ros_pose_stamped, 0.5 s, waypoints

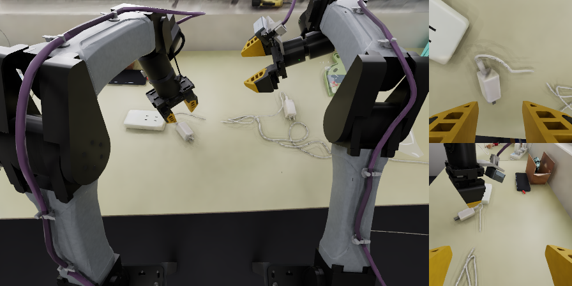R 474 -79 147, -1 91 -41, 100 1 0, 92. L 388 89 72, -8 -21 -98, 56 -82 13, 41. Camera 56 4 552, 45 0 -89, 0 -100 0
right_pose: {position: {x: 0.4740, y: -0.0791, z: 0.1473}, orientation: {x: -0.590, y: -0.598, z: -0.383, w: 0.385}}
right_gripper: {position: 0.0921}
left_pose: {position: {x: 0.3880, y: 0.0889, z: 0.0724}, orientation: {x: 0.951, y: 0.287, z: -0.069, w: 0.088}}
left_gripper: {position: 0.0405}

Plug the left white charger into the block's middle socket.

right_pose: {position: {x: 0.4738, y: -0.0806, z: 0.1469}, orientation: {x: -0.592, y: -0.597, z: -0.381, w: 0.386}}
right_gripper: {position: 0.0926}
left_pose: {position: {x: 0.3743, y: 0.0871, z: 0.0665}, orientation: {x: 0.946, y: 0.298, z: -0.104, w: 0.068}}
left_gripper: {position: 0.0410}
